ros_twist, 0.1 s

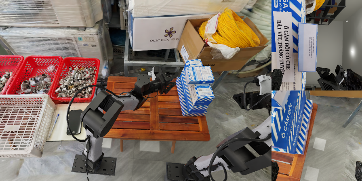R 299 -431 283, 63 18 -75, 25 -97 -2, 93. L 395 -135 240, 43 -90 7, 0 7 100, 79. Camera -81 39 867, 53 2 -85, 8 -100 2

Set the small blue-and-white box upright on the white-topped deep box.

finished: true
